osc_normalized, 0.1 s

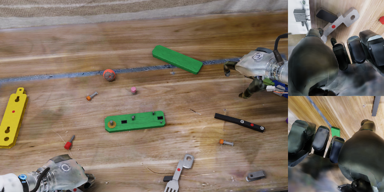R 540 -311 143, 20 6 -98, -94 -28 -21, 62, tips -17 -124 248, -16 -198 249, 5 -144 145, 30 -140 147, 46 -147 132. L 330 169 28, 1 0 -100, 76 -65 1, 28, tips -45 146 233, -45 184 232, -22 150 141, 1 149 140, 15 160 128. Camera 29 42 881, 57 -9 -82, -15 -99 0

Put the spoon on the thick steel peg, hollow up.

[0.000, 0.000, 0.000, 0.000, 0.000, 0.000, -0.37, 0.000, 0.000, 0.000, 0.000, 0.000, 0.000, 0.000, 0.000, 0.000, 0.000, 0.000, 0.000, 0.000, 0.000, 0.000, -0.006, 0.001, -0.022, 0.000, 0.005, 0.001, 0.44, 0.000, 0.000, 0.000, 0.000, 0.000, 0.000, 0.000, 0.000, 0.000, 0.000, 0.000, 0.000, 0.000, 0.000, 0.000]
